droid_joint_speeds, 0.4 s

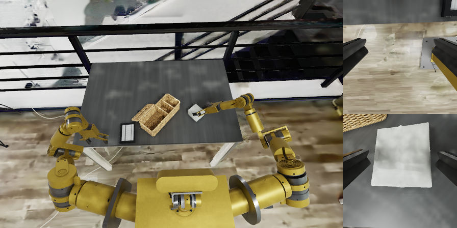R joints -54 58 76 -85 55 82 -10, 591 -177 57, 34 51 -79, 64 -74 -20, 91. L joints 35 49 -62 -114 -78 135 -68, 341 484 111, -2 1 -100, -3 -100 -1, 91. Camera -94 43 1217, 50 -2 -87, -3 -100 0

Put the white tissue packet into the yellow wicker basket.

[0.05, 0.13, -0.22, -0.15, -0.45, -0.04, 0.14, 0.00, 0.00, 0.00, 0.00, 0.00, 0.00, 0.00, 0.00, 0.00]
